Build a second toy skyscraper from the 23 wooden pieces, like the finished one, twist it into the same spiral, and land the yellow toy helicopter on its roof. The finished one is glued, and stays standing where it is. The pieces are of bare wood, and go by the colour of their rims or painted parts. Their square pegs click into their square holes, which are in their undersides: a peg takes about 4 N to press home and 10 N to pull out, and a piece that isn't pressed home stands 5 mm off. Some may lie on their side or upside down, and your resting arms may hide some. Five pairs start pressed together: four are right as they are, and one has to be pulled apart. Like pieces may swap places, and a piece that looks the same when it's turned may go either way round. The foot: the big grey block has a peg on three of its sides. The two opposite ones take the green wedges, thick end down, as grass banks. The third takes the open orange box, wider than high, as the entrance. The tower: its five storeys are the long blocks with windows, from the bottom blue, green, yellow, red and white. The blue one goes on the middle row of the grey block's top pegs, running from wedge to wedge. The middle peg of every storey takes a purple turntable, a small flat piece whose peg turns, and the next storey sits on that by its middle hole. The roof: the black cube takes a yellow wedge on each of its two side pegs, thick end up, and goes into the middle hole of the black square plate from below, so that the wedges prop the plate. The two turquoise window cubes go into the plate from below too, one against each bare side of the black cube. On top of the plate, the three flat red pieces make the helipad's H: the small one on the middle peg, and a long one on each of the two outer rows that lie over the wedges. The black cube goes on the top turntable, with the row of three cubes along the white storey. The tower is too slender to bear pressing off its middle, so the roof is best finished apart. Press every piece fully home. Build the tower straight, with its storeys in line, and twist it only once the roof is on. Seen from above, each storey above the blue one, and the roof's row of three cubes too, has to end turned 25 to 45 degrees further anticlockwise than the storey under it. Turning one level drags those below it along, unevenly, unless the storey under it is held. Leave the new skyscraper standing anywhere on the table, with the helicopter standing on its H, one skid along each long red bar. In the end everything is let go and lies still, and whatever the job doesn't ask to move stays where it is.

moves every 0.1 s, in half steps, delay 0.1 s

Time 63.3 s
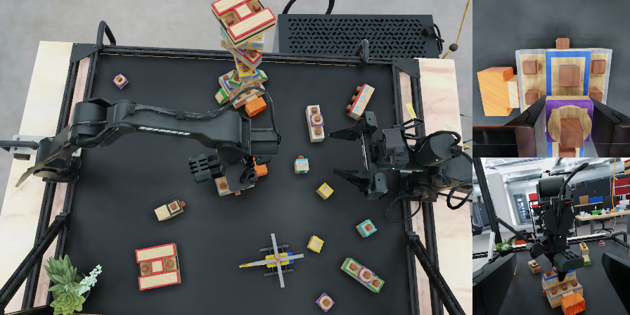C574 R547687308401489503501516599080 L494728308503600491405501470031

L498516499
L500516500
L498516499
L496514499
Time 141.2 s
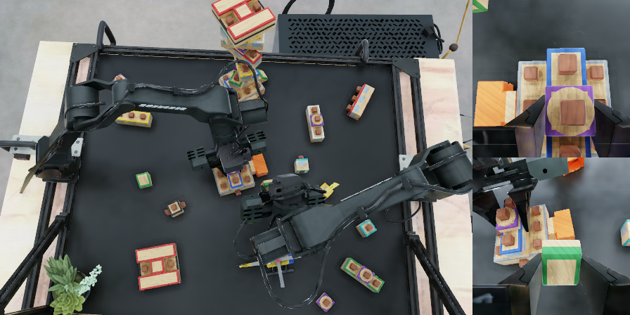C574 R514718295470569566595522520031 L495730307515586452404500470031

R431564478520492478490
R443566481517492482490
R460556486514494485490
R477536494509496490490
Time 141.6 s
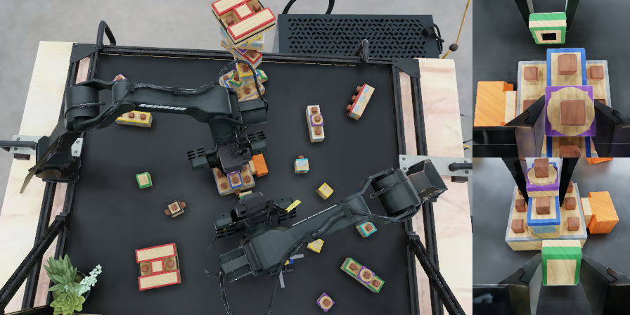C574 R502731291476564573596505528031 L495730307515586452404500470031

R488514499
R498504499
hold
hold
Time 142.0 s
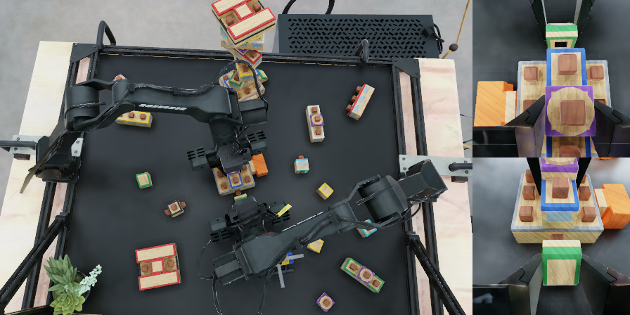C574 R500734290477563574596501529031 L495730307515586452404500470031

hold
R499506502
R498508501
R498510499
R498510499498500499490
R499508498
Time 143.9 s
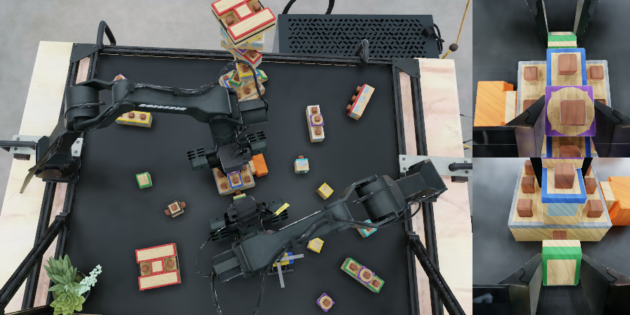C574 R500737291477564573596501529031 L495730307515587452404500470031

R498500506
R498500506
R499500504
R499500504
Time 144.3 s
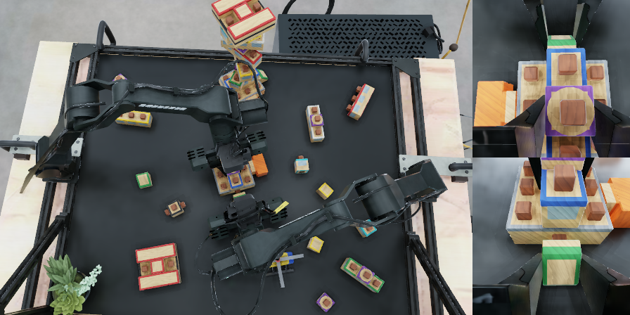C574 R499737292477564573596501529031 L495730307515587452404500470031

R497500505
R496500507
R497500512
R498500506
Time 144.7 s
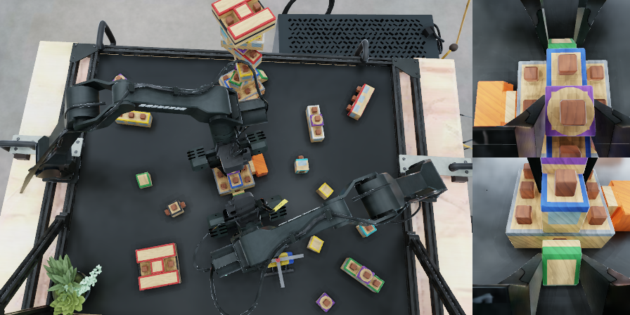C574 R499737293477564573596501529031 L495730307515587452404500470031

hold
hold
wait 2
R498500506
R496498507
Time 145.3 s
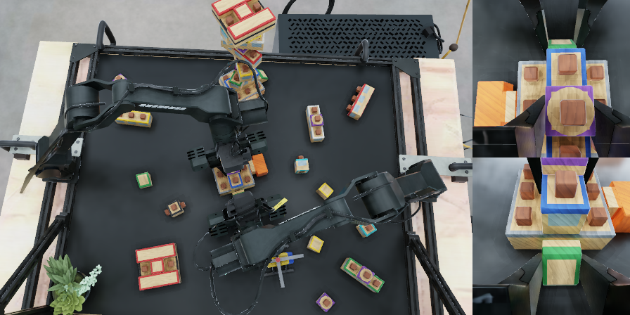C574 R499737294477564573596501529031 L495730307515587452404500470031

R497502510
R500500508
R498502506
R497500512
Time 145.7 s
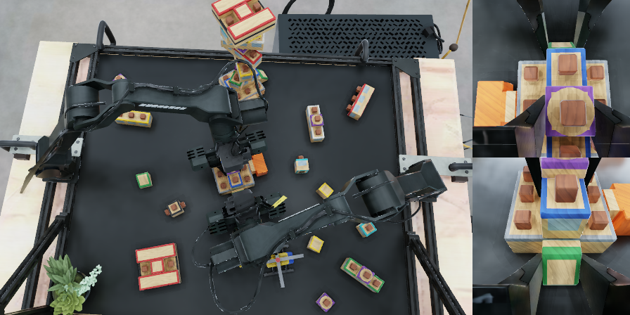C574 R498737295477564573596501529031 L494730307515587452405500470031

R497500510
R498500508
R498500506
R499502502
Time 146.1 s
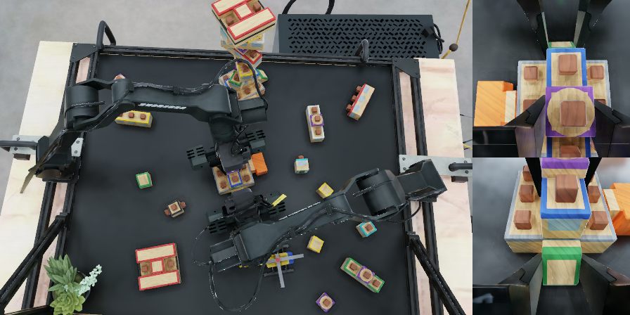C574 R498737295477565573595501530031 L494730308515587453405500470031

R501502496 L503498497
R502500494 L503498497
R502500492
R502500492
R501500496
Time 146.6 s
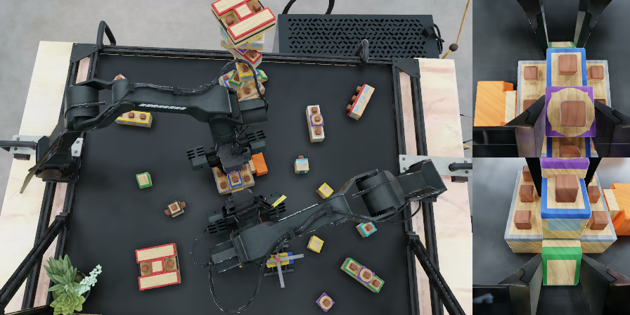C574 R498737295477564573596501529031 L494730307515587453405500470031

R501502496
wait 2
R501500498498500499528
R501498498498500499528
R500500500500500500524
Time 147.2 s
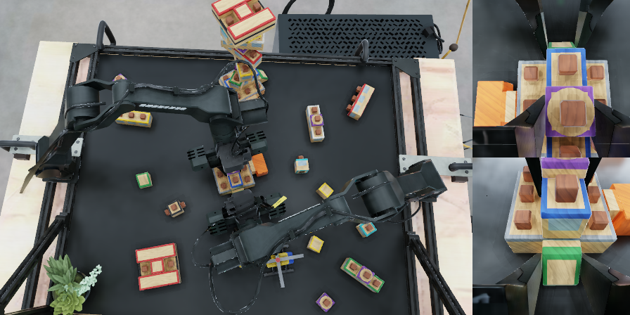C574 R498737295477564573596501529043 L495730307515587453405500470031

R501500498500500500505
hold
hold
hold
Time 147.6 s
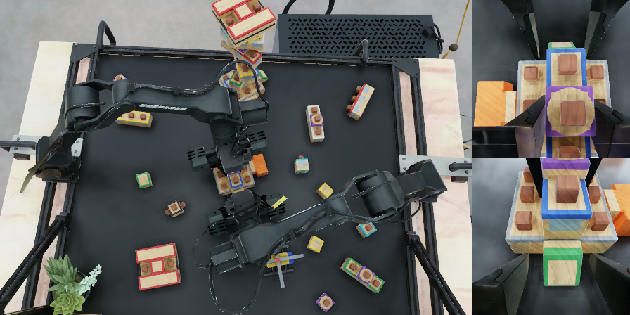C574 R498737295477564573596501529057 L495730307515587452404500470031

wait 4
L499500502500500500514
hold
hold
L500498500500500500495
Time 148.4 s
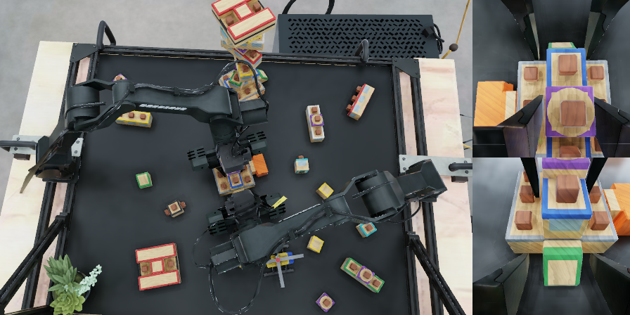C574 R498737295477564573596501529057 L495730307515587452404500470039

L500500500500500500495
hold
hold
hold
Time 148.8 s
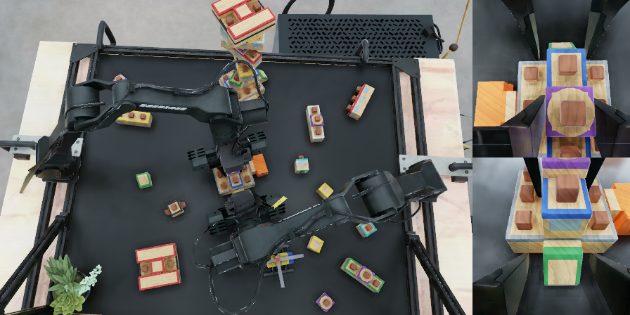C574 R498737294477564573596501529057 L495730307515587452404500470035

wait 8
L500486500
L500476500
L500470500
L500470500
L500470500
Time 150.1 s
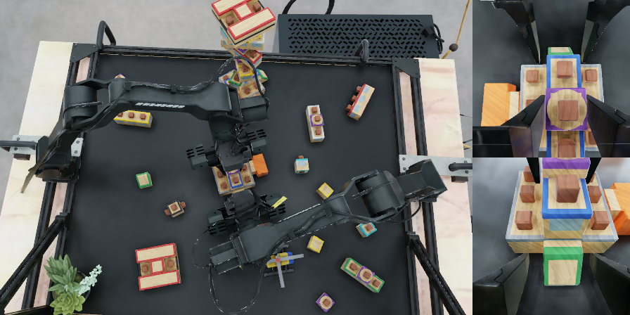C574 R498737294477564573596501529057 L494726307515587452404500470035

L500474500
L500476500
L500472500
L500470500
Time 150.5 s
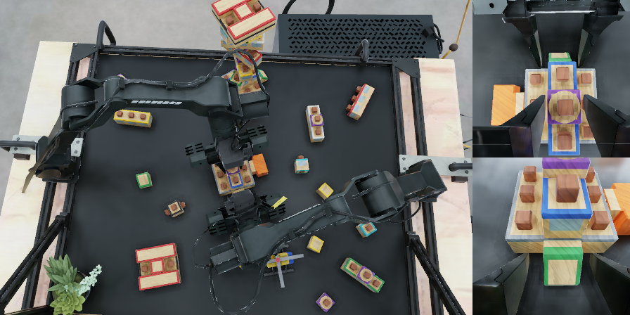C574 R498737294477564573596501529057 L495721307515587452404500470035

L500470500
L500470500
L500476500
L500476500
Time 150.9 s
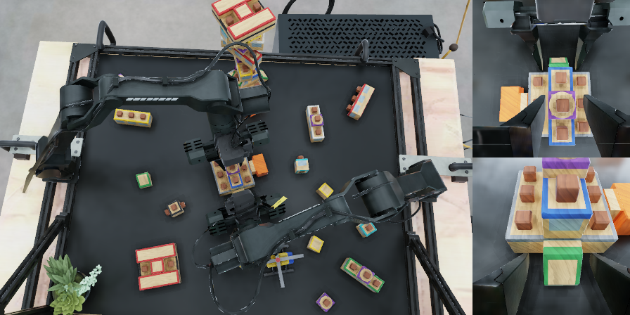C574 R498737294477564573596501529057 L495715307515587452404500470035

L500474500
L500468500
L500470500
L500468500
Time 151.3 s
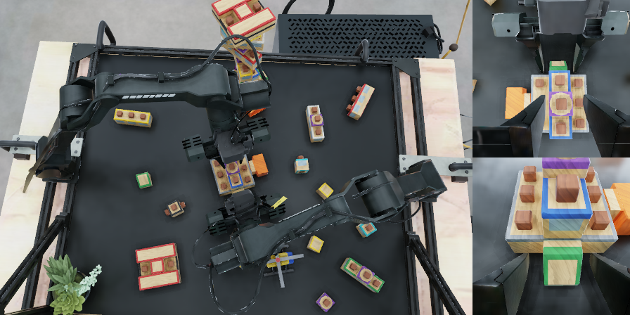C574 R498737294477564573596501529057 L495709307515587452404500470035

L500476500
L501488498
hold
hold
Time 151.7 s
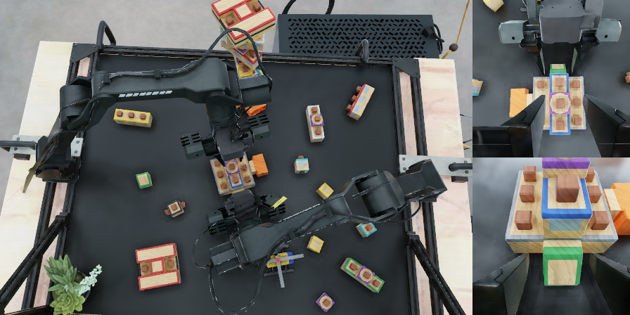C574 R498737294477564573596501529057 L495705307515586452404500470035

hold
L495506497501500502500
L479520484508500510500
L456540470517500521500
L434556458529500530500
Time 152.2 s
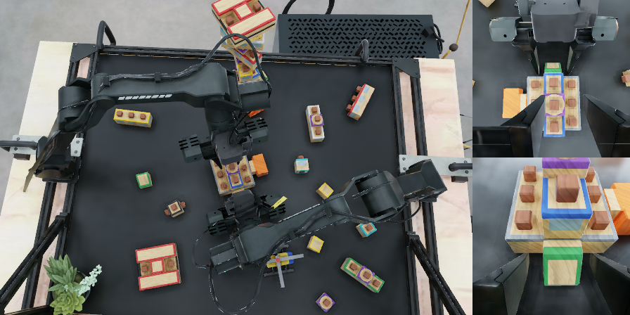C574 R498737294477564573596501529057 L492708305511589455405496470035

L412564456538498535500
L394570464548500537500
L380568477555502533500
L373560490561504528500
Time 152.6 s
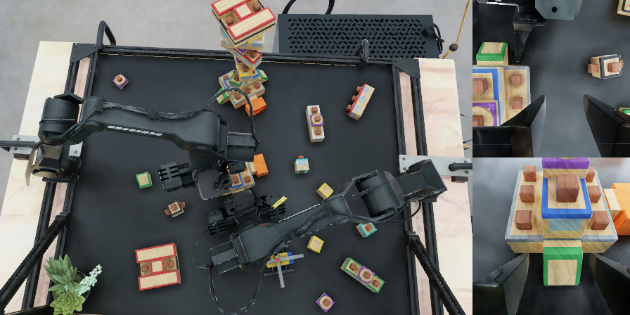C574 R498737294477564573596501529057 L473720297488598482407483468035

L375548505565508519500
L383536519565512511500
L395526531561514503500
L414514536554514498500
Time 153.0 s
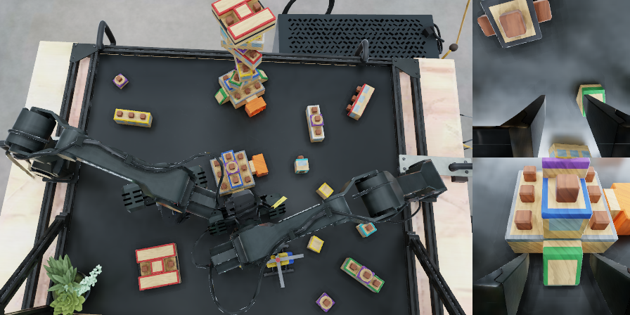C574 R498737294477564573596501529057 L449729298478594527406487468035

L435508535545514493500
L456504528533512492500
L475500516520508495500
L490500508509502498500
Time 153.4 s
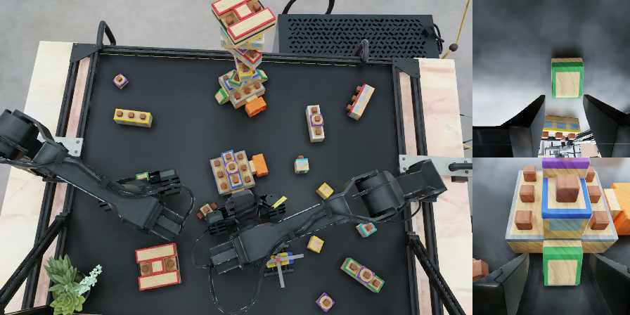C574 R498737294477564573596501529057 L437730304485583553403499475035

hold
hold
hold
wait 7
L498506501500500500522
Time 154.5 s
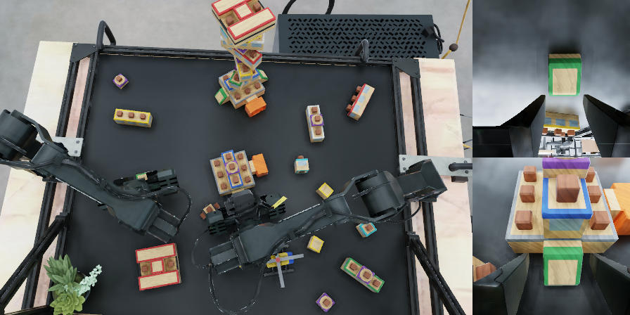C574 R498737294477564573596501529057 L436730305486582556403500475035

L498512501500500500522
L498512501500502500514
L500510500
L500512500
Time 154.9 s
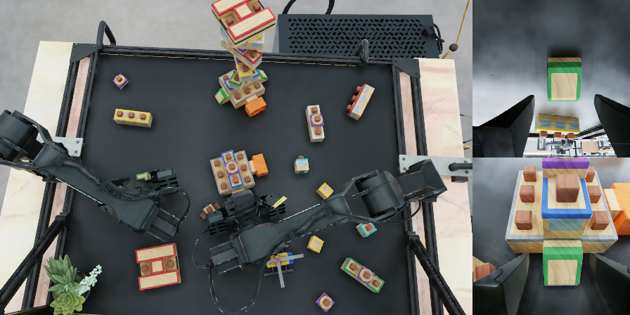C574 R498737294477564573596501529057 L436732305486582556403500475056

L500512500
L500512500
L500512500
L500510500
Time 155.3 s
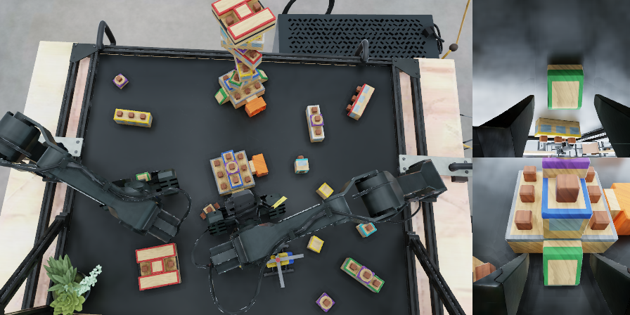C574 R498737294477564573596501529057 L436734305486582556403501475056

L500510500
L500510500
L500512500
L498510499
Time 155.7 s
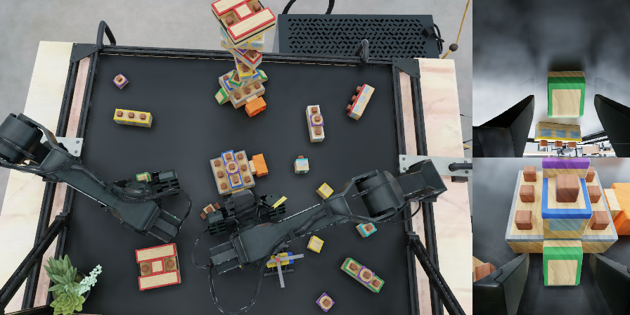C574 R498737294477564573596501529057 L436736305486582556403501475056

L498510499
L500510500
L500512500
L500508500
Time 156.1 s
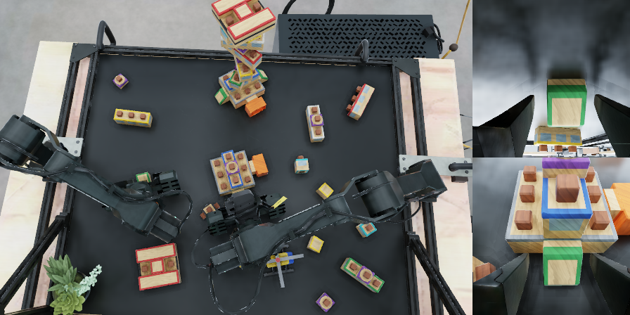C574 R498737294477564573596501529057 L436738305486582556403501475056

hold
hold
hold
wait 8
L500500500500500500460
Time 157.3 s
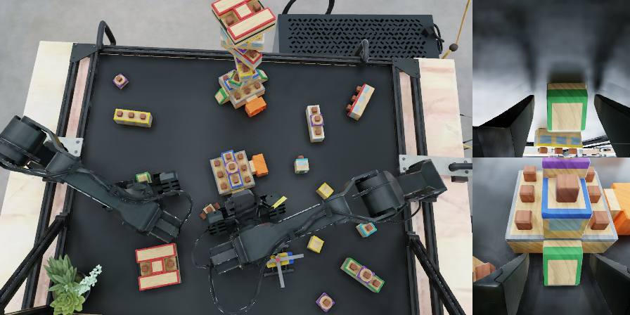C574 R498737294477564573596501529057 L436739305486582556403500475056

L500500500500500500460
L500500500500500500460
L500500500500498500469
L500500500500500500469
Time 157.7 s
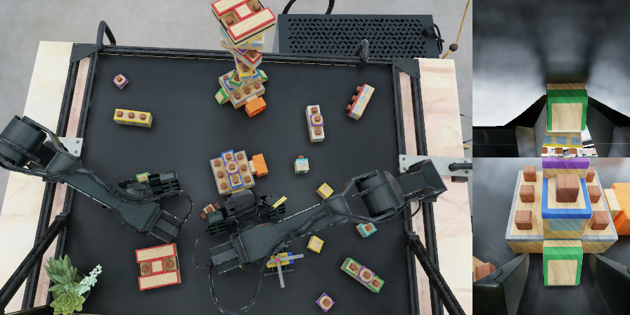C574 R498737294477564573596501529057 L436739305486582556403500475031

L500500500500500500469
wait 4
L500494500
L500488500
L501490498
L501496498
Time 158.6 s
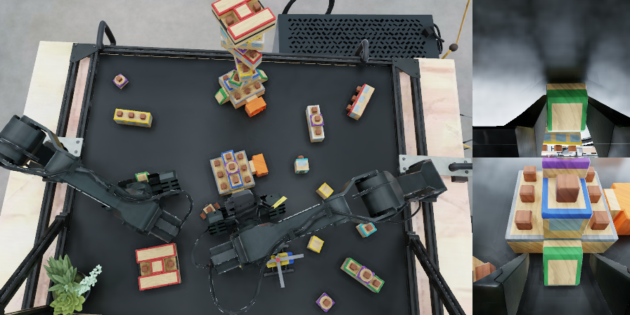C574 R498737294477564573596501529057 L436738306486582556403500475031

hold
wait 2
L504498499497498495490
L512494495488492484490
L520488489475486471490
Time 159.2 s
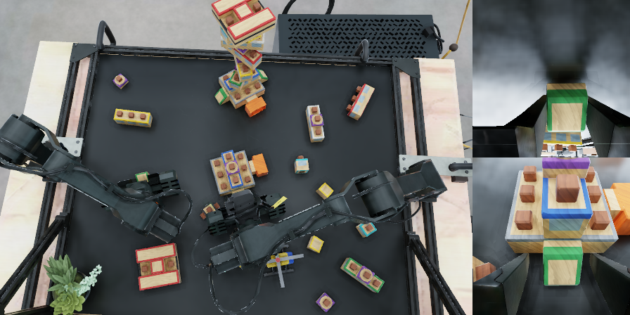C574 R498737294477564573596501529057 L436737305487583554403502475031

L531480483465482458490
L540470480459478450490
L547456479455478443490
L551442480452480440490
